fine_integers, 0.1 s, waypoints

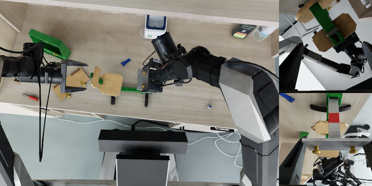R 358 -15 166, 4 51 -86, -100 5 -2, 76. L 366 202 159, 8 -92 -38, 81 -17 57, 83. Camera 152 -2 830, 23 0 -97, 2 -100 0
35782,-1458,16623,-18643,19456,4979,7569,36558,20211,15912,17604,9579,-5312,8252

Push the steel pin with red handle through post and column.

35798,-1421,16265,-18674,19482,4955,3480,36558,20201,15920,17604,9579,-5307,8112
